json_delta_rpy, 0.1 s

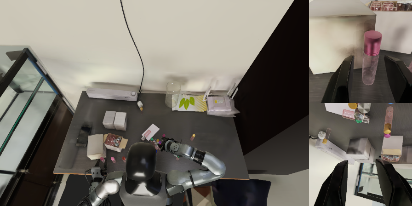R 232 -61 201, 47 52 -72, -85 48 -21, 32. L 140 289 46, 99 3 -14, 3 -100 0, 37. Camera -114 -42 1103, 56 3 -83, 7 -100 1

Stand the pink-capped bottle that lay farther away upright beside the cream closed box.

{"left": {"position": {"x": 0.1, "y": -0.2, "z": 5.2}}}
